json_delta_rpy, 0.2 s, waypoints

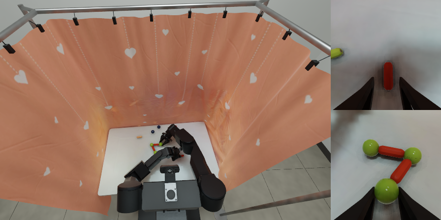R 474 50 27, -47 66 -59, 79 61 4, 33. L 356 -106 48, 18 -64 -75, -97 -26 -1, 38. Camera -117 26 1252, 63 -2 -78, -3 -100 -1

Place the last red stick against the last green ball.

{"right": {"grip": 0.23}, "left": {"position": {"x": 2.0, "y": -0.2, "z": -7.8}, "rotation": {"roll": 0.1, "pitch": 0.4, "yaw": 0.2}, "grip": 0.37}}
